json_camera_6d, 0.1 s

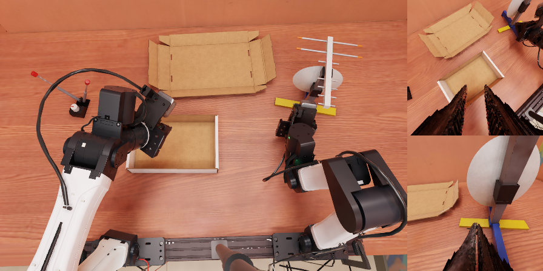R 276 -76 871, 18 -78 60, 98 16 -8, 0. L -99 -19 688, 39 -17 90, 80 54 -24, 29. Camera 885, -1 -33 -95
{"right": {"position": [0.276, -0.076, 0.871], "rotation": [0.029, -0.605, -0.796, 0.984, 0.158, -0.084], "gripper": 0.000}, "left": {"position": [-0.099, -0.019, 0.688], "rotation": [0.448, -0.822, -0.352, 0.804, 0.542, -0.244], "gripper": 0.029}}

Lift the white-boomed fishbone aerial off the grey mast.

{"right": {"position": [0.275, -0.071, 0.885], "rotation": [0.027, -0.594, -0.804, 0.985, 0.151, -0.078], "gripper": 0.018}, "left": {"position": [-0.100, -0.025, 0.686], "rotation": [0.440, -0.822, -0.360, 0.811, 0.536, -0.232], "gripper": 0.028}}
